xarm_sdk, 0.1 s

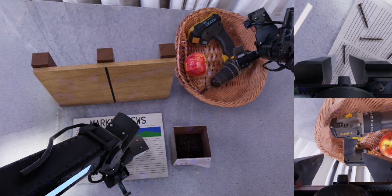R 570 -313 128, 63 9 -77, -36 91 -19, 83. L 243 85 29, -2 2 -100, 85 52 -1, 25. Camera 143 0 709, 42 -1 -91, -1 -100 1
right.set_servo_cartesian([569.8, -313.1, 127.9, -166.2, 37.6, -150.2])
right.set_gripper_position(842)
left.set_servo_cartesian([243.4, 84.9, 28.5, -179.6, -1.4, 121.6])
left.set_gripper_position(253)

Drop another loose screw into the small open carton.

right.set_servo_cartesian([569.7, -312.9, 127.9, -166.3, 37.6, -150.2])
right.set_gripper_position(850)
left.set_servo_cartesian([245.4, 83.7, 22.0, -179.8, -0.9, 121.6])
left.set_gripper_position(260)
